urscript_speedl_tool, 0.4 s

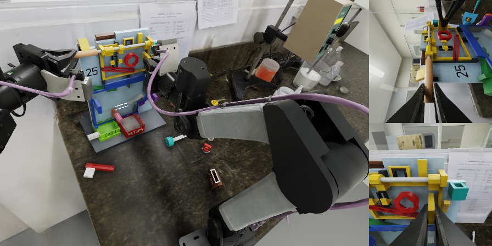R -34 332 500, -59 1 81, 81 0 59, 9. L -191 289 404, 38 2 92, 1 100 -3, 13. Camera 597, 15 74 66, 98 -20 0

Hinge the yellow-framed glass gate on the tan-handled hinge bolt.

speedl(in_tool([0.000, 0.000, 0.000, 0.00, 0.00, 0.00]), a=5) # right
rq_move(255) # right
speedl(in_tool([0.011, -0.013, -0.006, 0.01, 0.02, -0.06]), a=5) # left
rq_move(255) # left
